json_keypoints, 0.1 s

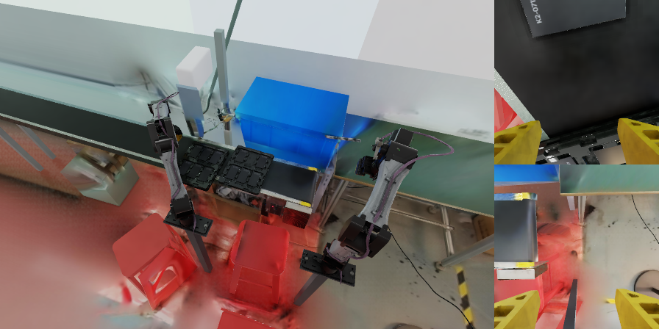R 272 -353 307, 45 1 -89, 1 -100 -1, 58. L 359 572 75, -1 -1 -100, 92 -38 0, 60. Camera -375 -95 1023, 59 20 -78, 32 -95 0
{"right": {"points": [218.2, -354.1, 414.7, 271.5, -313.8, 307.7, 271.9, -391.4, 306.8]}, "left": {"points": [359.4, 573.9, 194.9, 395.6, 556.9, 74.9, 321.8, 587.7, 75.0]}}

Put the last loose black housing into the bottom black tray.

{"right": {"points": [218.3, -354.1, 414.7, 271.5, -313.7, 307.7, 271.9, -391.8, 306.9]}, "left": {"points": [361.7, 608.9, 195.8, 405.2, 613.9, 75.9, 319.8, 596.9, 75.9]}}
